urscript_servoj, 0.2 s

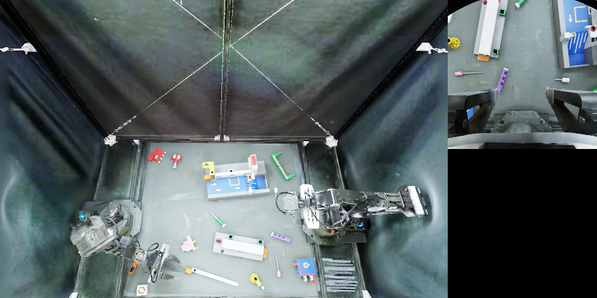R joints 0 -44 32 -1 83 1, -1 -271 254, 2 29 -96, 100 0 2, 62. L joints -55 19 69 -35 -73 -4, -204 175 55, -33 -91 -26, 94 -31 -10, 38. Camera -204 28 1219, 43 -3 -90, -1 -100 3
servoj([0.0046, -0.7614, 0.5627, -0.0119, 1.4462, 0.0162]) # right
rq_move(0) # right
servoj([-0.9516, 0.3238, 1.2072, -0.6189, -1.2716, -0.0715]) # left
rq_move(96) # left

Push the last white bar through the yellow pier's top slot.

servoj([-1.0478, 0.4699, 1.2238, -0.7295, -1.3877, -0.0829]) # left
rq_move(97) # left
